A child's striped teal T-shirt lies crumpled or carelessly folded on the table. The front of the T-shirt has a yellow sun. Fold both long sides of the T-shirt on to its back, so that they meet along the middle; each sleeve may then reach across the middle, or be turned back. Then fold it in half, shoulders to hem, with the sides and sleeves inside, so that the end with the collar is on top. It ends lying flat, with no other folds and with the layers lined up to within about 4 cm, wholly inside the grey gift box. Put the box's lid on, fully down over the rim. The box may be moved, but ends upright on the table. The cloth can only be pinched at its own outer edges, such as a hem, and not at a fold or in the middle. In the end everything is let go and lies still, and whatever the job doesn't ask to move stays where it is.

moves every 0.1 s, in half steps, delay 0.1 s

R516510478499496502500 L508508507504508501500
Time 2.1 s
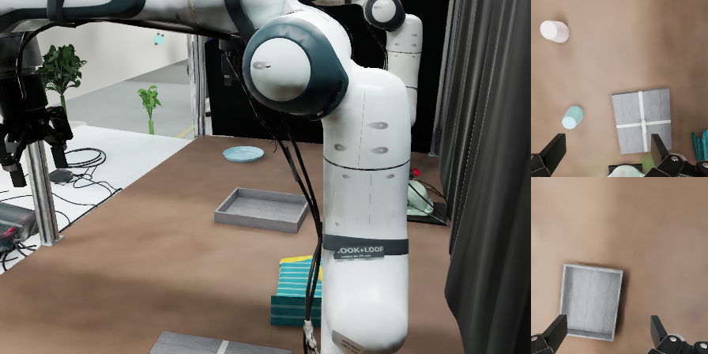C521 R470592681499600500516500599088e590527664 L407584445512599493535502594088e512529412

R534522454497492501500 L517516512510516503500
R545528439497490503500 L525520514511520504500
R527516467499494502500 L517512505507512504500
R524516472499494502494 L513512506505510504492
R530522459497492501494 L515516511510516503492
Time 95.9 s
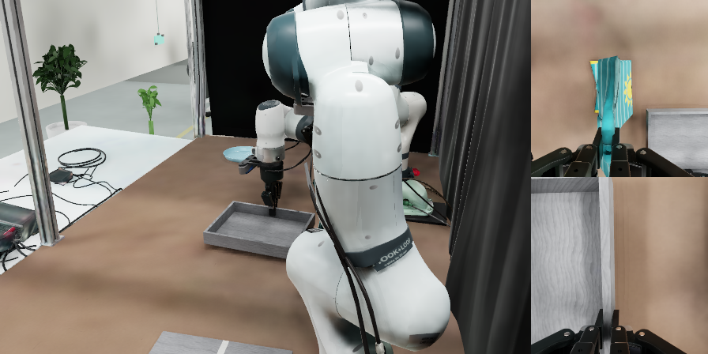C521 R505685625504600499535500594010e570536675 L537611538500600501407500536012e526527419

R490502444
R492500420498502499490
R495498444
R492500453
R490502444
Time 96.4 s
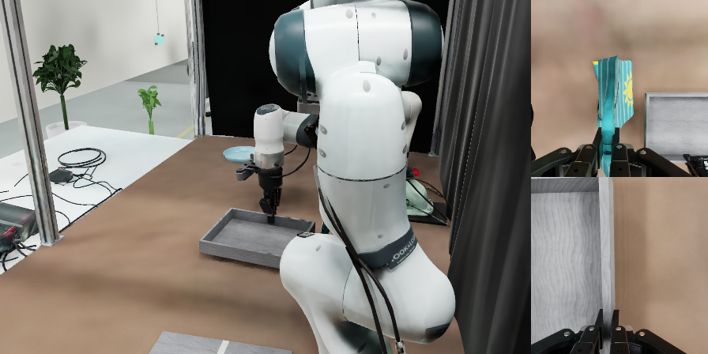C521 R503685611504600498536500593010e563539671 L539610537500600500407500536012e528527418

R490500419
R492498445
R490500453
R490502444
R490502425
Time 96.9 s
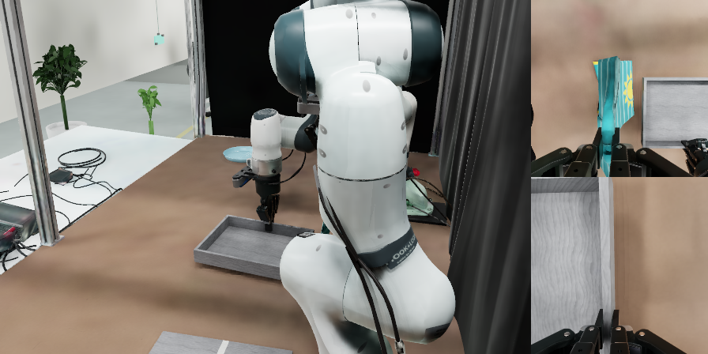C521 R502685597504600498536500593010e558542667 L538610537500600500407500536012e528527418

R492498445
R493504464
R495510469
R500512462
R498506466
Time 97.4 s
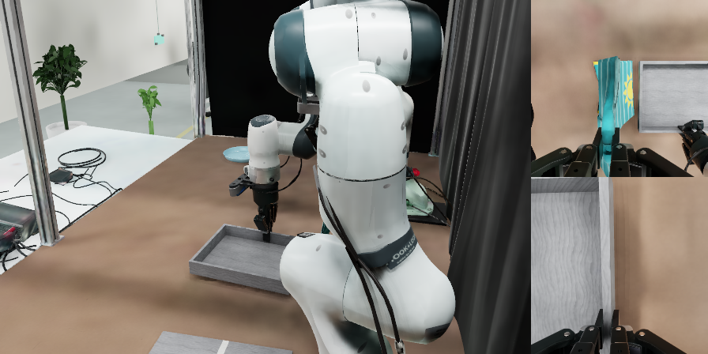C521 R500687585504600498536500593010e552546662 L538610537500600500407500536012e528527418

R497500484
R501506492
R504512493
R506514489
R504512489
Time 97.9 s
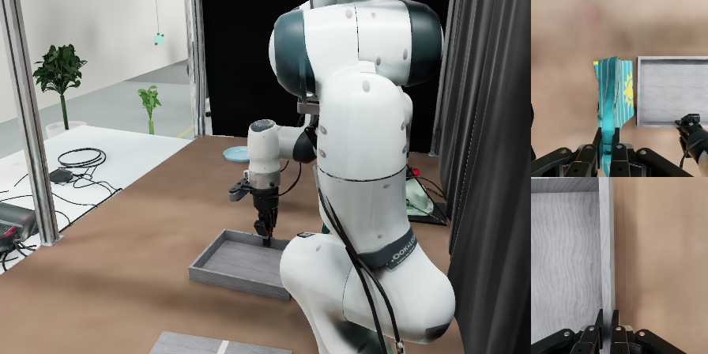C521 R501690582504600498536500593010e549548660 L538610537500600500407500536012e528527418

R502510492
R504512493
R504508493
R502502494
R501500496
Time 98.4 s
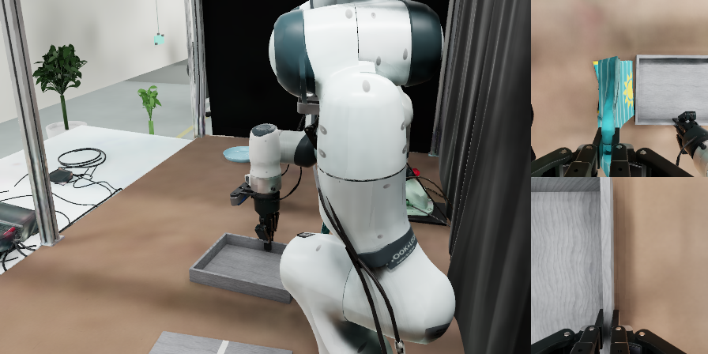C521 R501692581504600498536500593009e548550659 L538610537500600500407500536012e528527418

R501500496
hold
hold
hold
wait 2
R500500500501500498520
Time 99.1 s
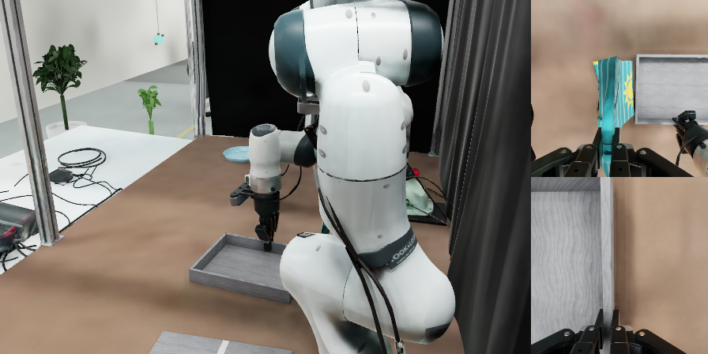C521 R501692581504600498536500593009e548550659 L538610537500600500407500536012e528527418

R500500500501500498520
R500500500500500500520
R501500503500500500511
hold
hold
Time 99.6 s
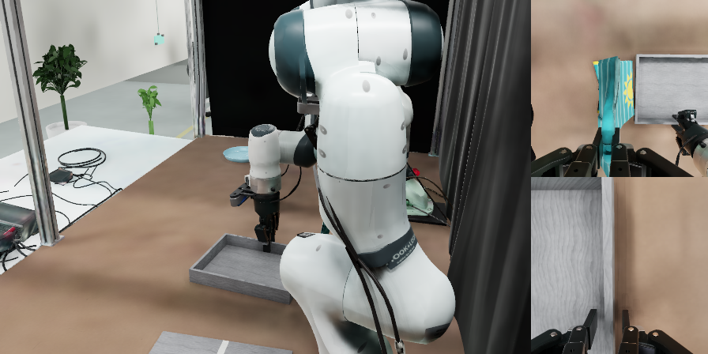C521 R501692580505600498536500593030e548550659 L538610537500600500407500536012e528527418

hold
hold
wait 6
R503470503 L478518510
R509442505502498501500 L458536518
R516420509503496499500 L443550526
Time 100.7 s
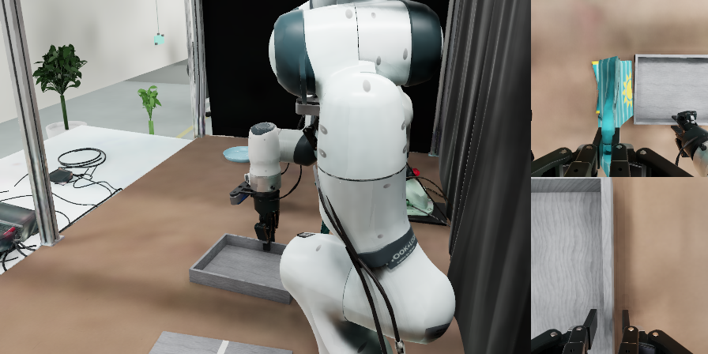C521 R502686581504600499536500593030e551548660 L534614539499600501407499536012e528527419

R513452506 L471530518
R530478518502492494500 L474524517
R549488530502486492500 L463530518
R564474537505484491500 L446546525
R538476525503490497500 L467532519
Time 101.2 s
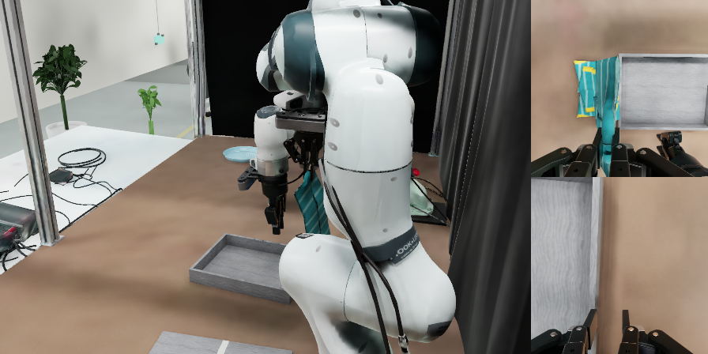C521 R511677587509600503527495596030e561539661 L523623543500600500407500536012e530528425

R539484523504490495500 L473526519
R549488530502486492500 L462530519
R562482541505484491500 L446546525
R541484524504488495500 L467532519
R543486518504486495500 L471526520
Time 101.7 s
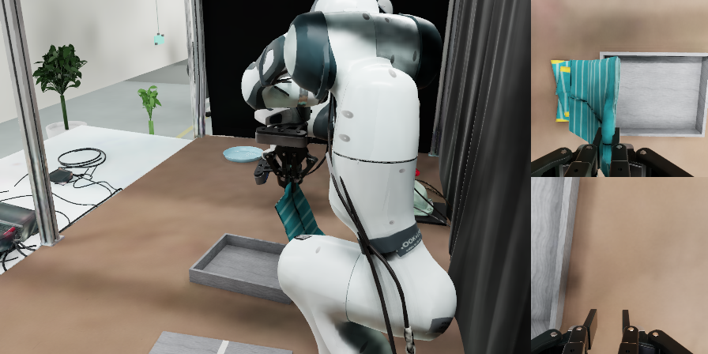C521 R522674593513599508516490598030e573533660 L514631547500600500407499536012e533530432

R547484517502482494500 L460532521
R539490521503488497500 L464532516
R537492514503488497500 L469532517e521518538
R527490507499490496500 L488512513e516510522
R510492509 L487508508
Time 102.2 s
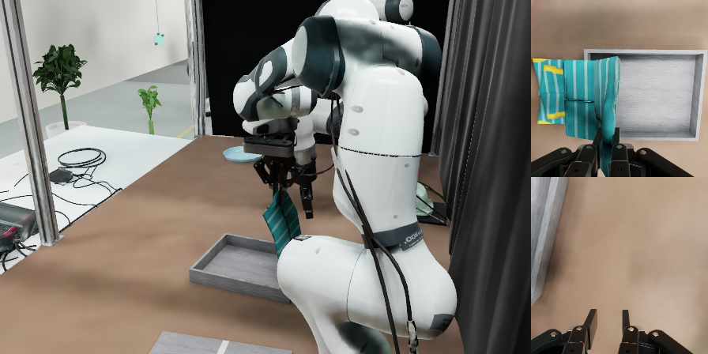C521 R533671598517598513502487599030e584529657 L506638551500600500407500536012e536534440

R520494498498488499500 L479520512
R542492493500476500500 L458536518
R553488492501474498500 L442554523
R537492489498476499500 L451552528
R527496475496476501500 L455544528
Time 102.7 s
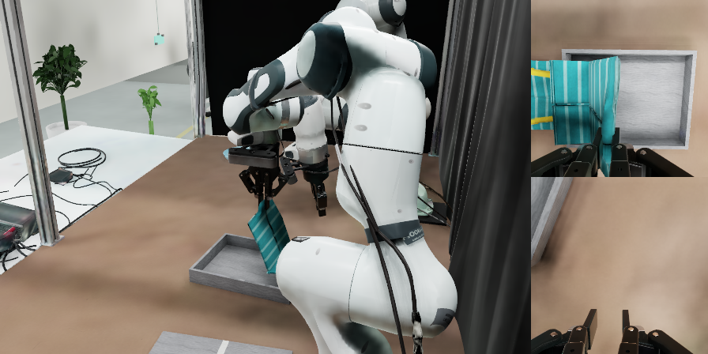C521 R542669597516598515483488598030e582529665 L497647554499600500407499536012e537539449

R528498465495474503500 L448544525
R524500459495476503500 L448548523
R518502456492476504500 L452548525e499544554
R515504452492476504500 L452548525e498546552
R515504452492476504500 L452550525
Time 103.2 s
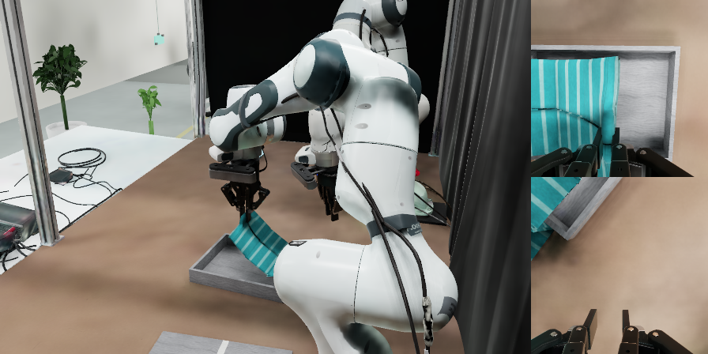C521 R549670586510599513461492592030e582529662 L483659559500600500407499536012e536548461

R513504452492476504500 L450552524
R514504450492476504500 L452552525
R513504452493476502500 L457556522
R514504450493476502500 L462560521
R514504450492476504500 L462560521
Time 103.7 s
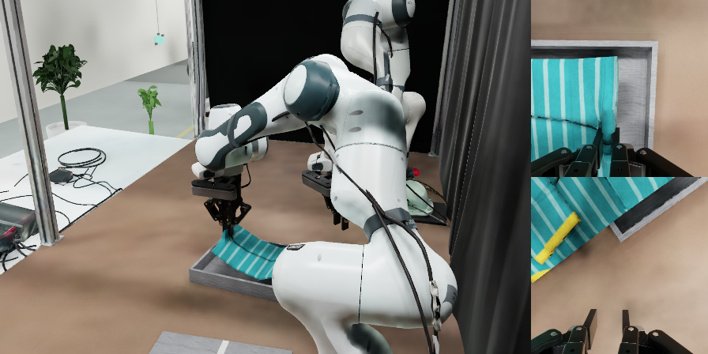C521 R553671575506599510443496582030e585529654 L473671564500600500407500536012e533558470

R518506443491472503500 L469564517
R518504443491470503500 L479570512
R510502455492480504500 L493544508e500534521
R509504478496490501500 L496520507e505520512
R507512471496488499500 L506514500
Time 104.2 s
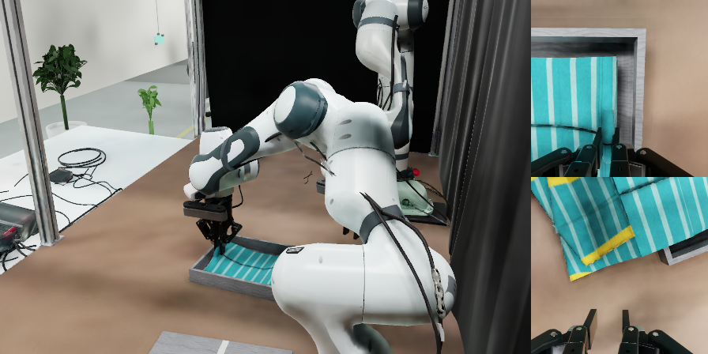C521 R558673563502600504426499568030e587530644 L467685567500600501407499536012e529569477

R518514443495480503500 L513536494
R530518432495480503500 L514548494
R516526442496488501492 L508530501500502500515
R512530443497496501492 L502506501500502500515
R525538436500498500495 L500498500500500500514
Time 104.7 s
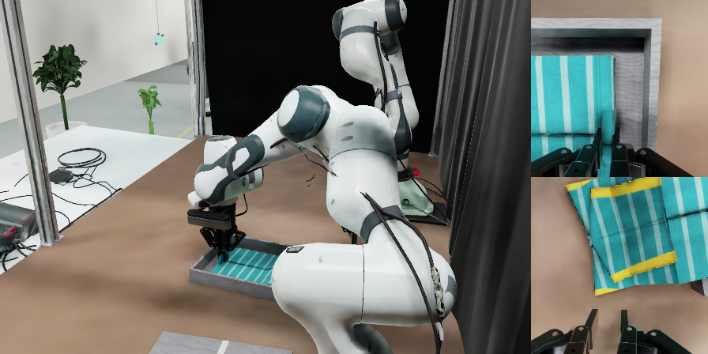C521 R563678549500600500418500557021e574535641 L469691566499600500407499536021e531571478

R514524456 L501502498498500499505
R499508483 L501504496
R492500499 L499504497
L500472500
L503442499
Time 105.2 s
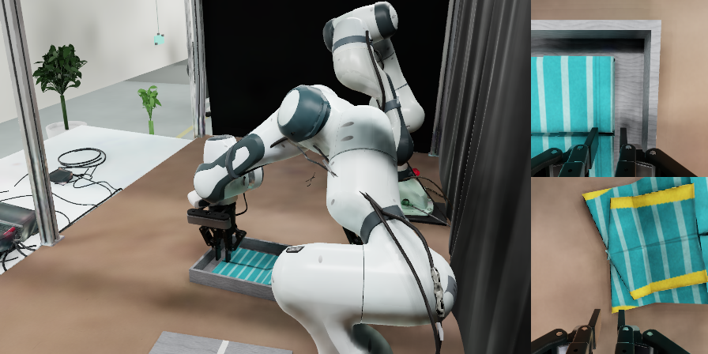C521 R565681544500600501418500557021e568540635 L469690566499600500407499537026e531569477

L508420494
L505450491
L504470474501510498500
L503468457502518494500
L504454453504518495500e512448464
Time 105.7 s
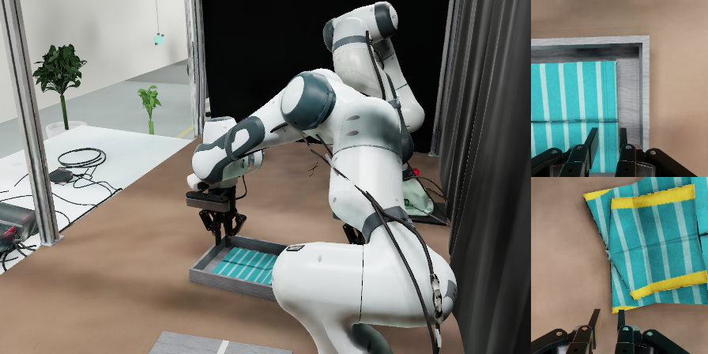C521 R565681544500600501418500557021e568540635 L470678563501600500409501541026e532562473

L503466444504522495500e510450461
L506496435504530493500
L504506447504522493500
L499494445504522493507
L506492443502530492507
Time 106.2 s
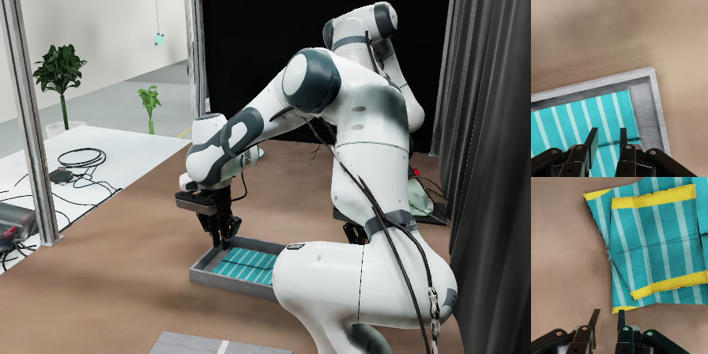C521 R565681544500600500418500557021e567540635 L470671548507600503421504562028e532550463

L506500447502520494500
L500496448504520495500
L504496442504530493500
L504498449504522493500
L499494445504522493500e494476467
